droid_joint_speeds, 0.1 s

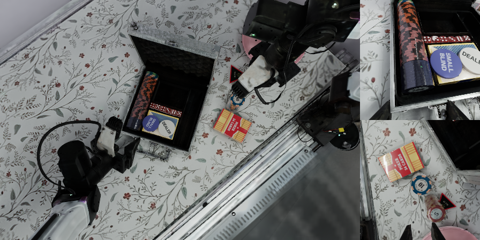R joints 37 74 63 -69 -11 -52, 175 -232 161, 3 24 -97, 100 -2 2, 20. L joints -32 112 42 28 33 15, 303 97 32, 24 -80 -55, -92 -37 15, 62. Camera 107 62 767, 18 -14 -97, -65 -76 -1

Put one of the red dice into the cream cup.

[0.15, 0.11, 0.07, -0.03, 0.08, -0.01, 0.79, -0.03, 0.00, 0.02, -0.01, -0.04, -0.02, 0.53]
